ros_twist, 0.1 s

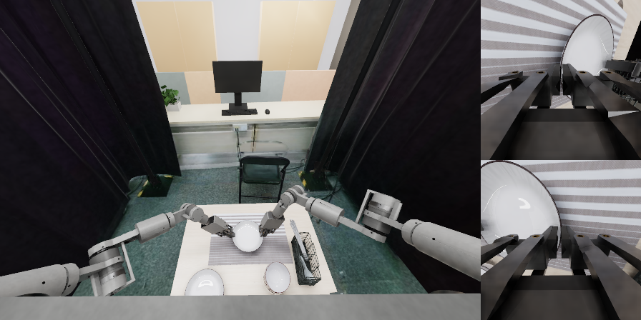R 514 -129 59, -2 22 -98, 6 -97 -22, 5. L 510 52 59, 3 -55 -84, 5 -84 55, 3. Base. Camera 106 -1 1003, 74 0 -67, 0 -100 -1

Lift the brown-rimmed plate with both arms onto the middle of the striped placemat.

right_twist: {linear: {x: 0.008, y: -0.013, z: -0.011}, angular: {x: 0.00, y: 0.00, z: 0.00}}
right_gripper: {position: 0.000}
left_twist: {linear: {x: 0.007, y: -0.013, z: -0.012}, angular: {x: 0.00, y: 0.00, z: 0.00}}
left_gripper: {position: 0.000}
cmd_vel: {linear: {x: 0.000, y: 0.000}, angular: {z: 0.00}}
